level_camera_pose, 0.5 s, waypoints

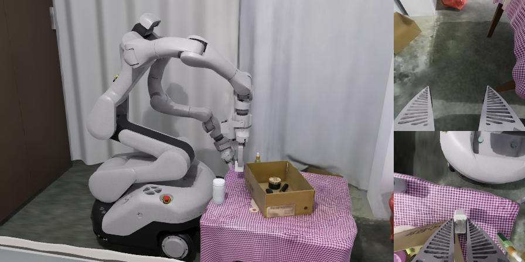R 200 778 1706, 0 100 0, 11 0 99, 26. L 246 1021 2075, 49 86 -11, -25 2 -97, 119. Base. Camera 878, 0 34 94, 100 0 0
R550695677500600500511500599026 L561755769549586489475502403119 B500500500

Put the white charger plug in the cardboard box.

R552681678500600500509500600019
